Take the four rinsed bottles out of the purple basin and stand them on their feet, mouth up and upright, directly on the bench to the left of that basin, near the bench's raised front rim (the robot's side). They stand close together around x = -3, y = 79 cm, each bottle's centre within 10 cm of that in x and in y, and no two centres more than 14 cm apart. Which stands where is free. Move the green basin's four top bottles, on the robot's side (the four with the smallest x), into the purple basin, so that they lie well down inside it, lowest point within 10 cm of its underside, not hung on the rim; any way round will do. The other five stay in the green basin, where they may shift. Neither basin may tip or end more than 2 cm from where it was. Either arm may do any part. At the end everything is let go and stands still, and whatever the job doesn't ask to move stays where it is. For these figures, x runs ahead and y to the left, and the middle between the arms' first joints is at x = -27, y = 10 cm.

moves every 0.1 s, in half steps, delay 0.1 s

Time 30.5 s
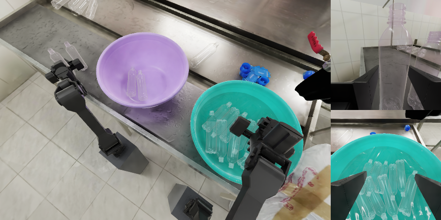C566 R588641293545564563581500442086 L356676402440501580580498560048

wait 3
L500506500
L500512500
L500512500
L500512500
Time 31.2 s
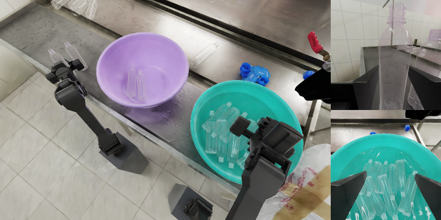C566 R588641293545564563581500442086 L356678402440500580580498560048

L500512500
L500510500
L500510500
L502512499
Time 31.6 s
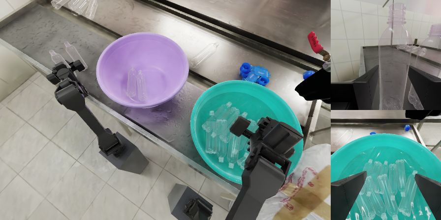C566 R588641293545564563581500442086 L356680403440500580580498560048

L502510499
L500510500
L497510499
L500510500
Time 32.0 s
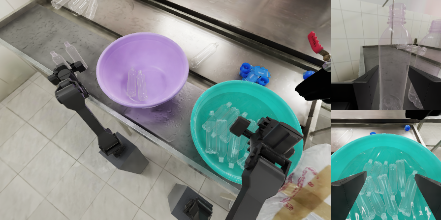C566 R588641293545564563581500442086 L356681403440501580580498560048

L500510500
L500510500
L500506500
hold
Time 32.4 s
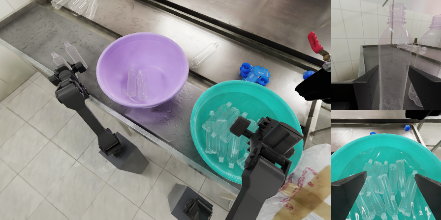C566 R588641293545564563581500442086 L356683403440500580580498560048

L500502500500500500523
L500502500500500500523
L500502500500500500514
hold
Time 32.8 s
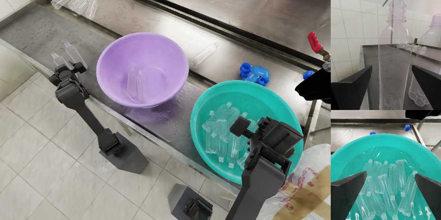C566 R588641293545564563581500442086 L356683403440500580580498560072

hold
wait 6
L501496497499500498500
L505488492497500493500
L511480483496500484500
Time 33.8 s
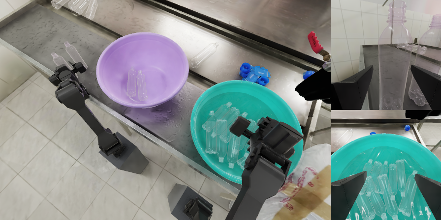C566 R588641293545564563581500442086 L357683402440501580580498560070

L520474473494500479500
L527472464493500475500
L536472454491500471500
L542476446491500469500
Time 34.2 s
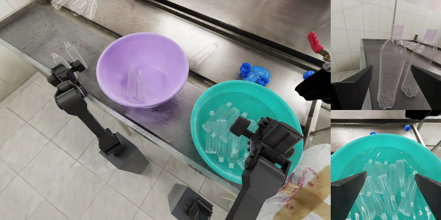C566 R588641293545564563581500442086 L361677396441513580579489560070

L547482442489498472500
L545488443490496474500
L540496447493498475500
L532500456495498481500
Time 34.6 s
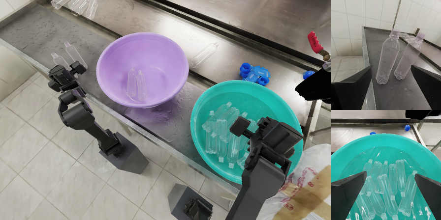C566 R588641293545564563581500442086 L370673385444530577575478563070

L521500471496498489500
L510500488
hold
hold
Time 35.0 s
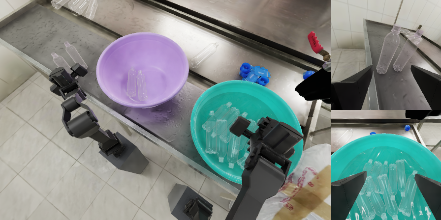C566 R588641293545564563581500442086 L374673380446535576573474564070

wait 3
L501498502
L507496512499504498500
L514492525497506497500
L520486537494510496500
L530480546492514495500
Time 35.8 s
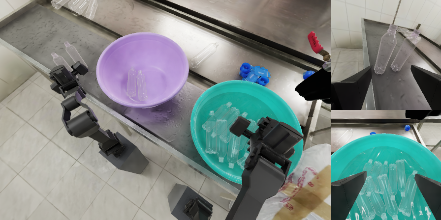C566 R588641293545564563581500442086 L375672383448537577574474562070

L539476552488516492500
L548472554488518492500
L557468555486520492500
L567464554486520490500
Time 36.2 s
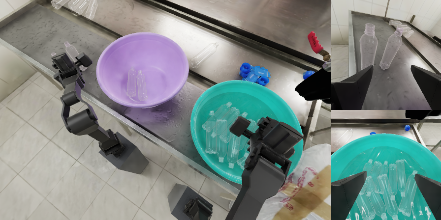C566 R588641293545564563581500442086 L384667393459546579579475556070

L574462549484522491500
L580458543484522491500
L582458535485522493500
L586458525485522493500
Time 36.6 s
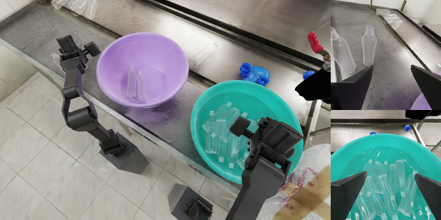C566 R588641293545564563581500442086 L398659402474556578585476546070

L585458517485522493500
L583460509485520495500
L577462501485518495500
L569466495486516497500
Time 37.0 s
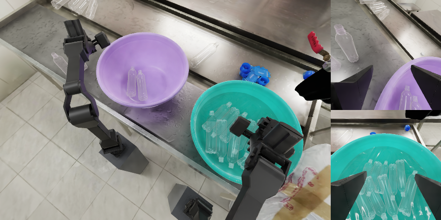C566 R588641293545564563581500442086 L415651406488565575590476536070

L559472493489514498500
L548476492490512497500
L538484492493510498500
L519488495497504499500
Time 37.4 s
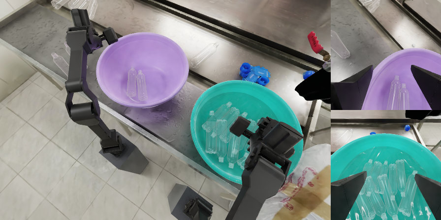C566 R588641293545564563581500442086 L426646404496571570593477529070

L508496499
hold
hold
hold
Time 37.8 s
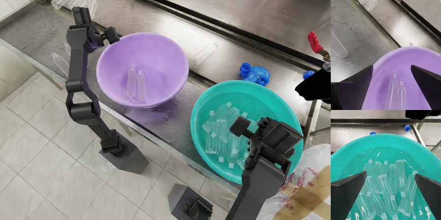C566 R588641293545564563581500442086 L428645404497572570593477528070

hold
L520526501490504497500
L568590500465512492500
L627662486434518489500
L665702455414522492500
L664696423410522500500
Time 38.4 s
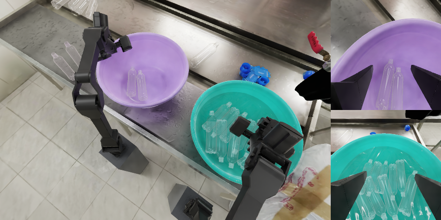C566 R588641293545564563581500442086 L445666401506589545595480526070

L631656410422520508500
L578594430450512510500
L529536470481506505500
L504506494
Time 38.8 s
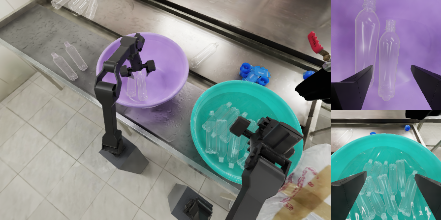C566 R588641293545564563581500442086 L468692386505600500598495521070

hold
hold
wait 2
L502510499500502500495
L503520501500504500495
